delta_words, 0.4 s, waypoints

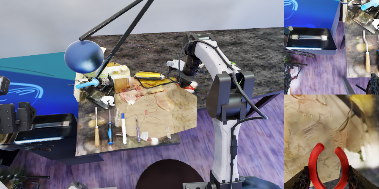R 205 634 472, -2 100 0, 57 1 82, 44. L -343 397 192, -9 82 57, 99 4 10, 94. Camera 709, 0 84 54, 100 0 0

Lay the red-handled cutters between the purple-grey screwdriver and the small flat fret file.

R left 7 up 17 near 19 tipaway 3 ccw 24 tipright 2 close 6 L right 0 tipaway 0
